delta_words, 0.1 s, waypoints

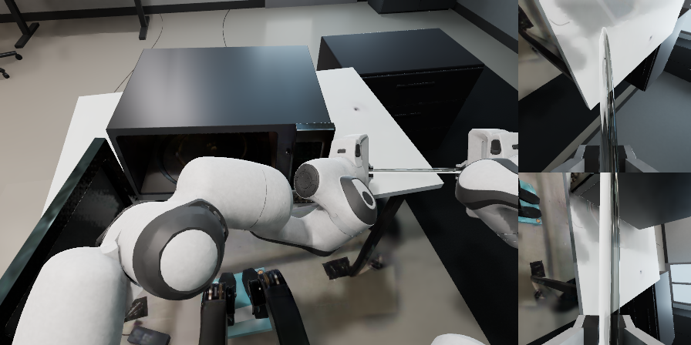R 490 564 521, -14 68 72, -1 -72 69, 7. L 291 618 569, 70 48 53, -2 -72 69, 7. Camera 854, 0 74 68, 100 0 0

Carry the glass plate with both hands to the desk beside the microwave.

R right 11 down 23 away 19 tipaway 2 ccw 1 close 7 L right 9 down 18 away 18 tipaway 3 ccw 1 close 7
